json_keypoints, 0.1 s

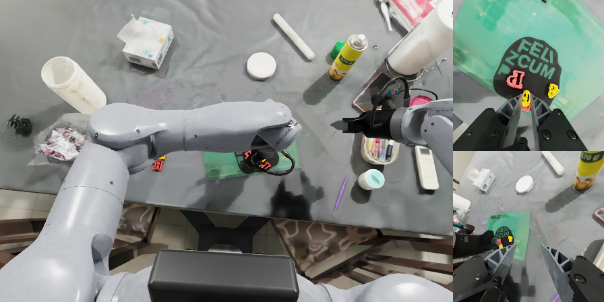R 390 -287 160, 31 49 -82, 29 -87 -41, 42. L 323 -97 35, -1 0 -100, 75 -66 -1, 13. Camera 103 0 825, 28 2 -96, 5 -100 0
{"right": {"points": [352.6, -345.7, 258.4, 381.0, -260.4, 173.0, 399.0, -313.9, 147.9]}, "left": {"points": [324.3, -96.9, 155.0, 335.8, -107.6, 34.9, 310.9, -86.0, 35.1]}}

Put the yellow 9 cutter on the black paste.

{"right": {"points": [352.6, -345.6, 258.4, 380.9, -260.1, 173.2, 399.1, -314.3, 147.8]}, "left": {"points": [324.4, -96.3, 146.7, 332.5, -105.6, 26.6, 313.4, -88.3, 26.8]}}
